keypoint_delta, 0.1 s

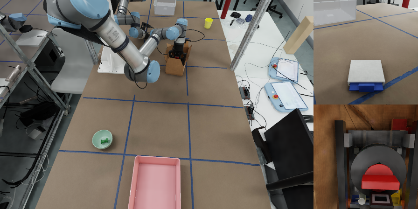R 155 921 1041, -5 97 -23, 96 -1 -27, 45. L -51 974 1476, 47 57 68, 83 -1 -56, 48. Camera 1010, 0 82 57, 100 0 0

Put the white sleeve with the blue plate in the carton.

R500500500504499498495500500 L499502502503499497495499502
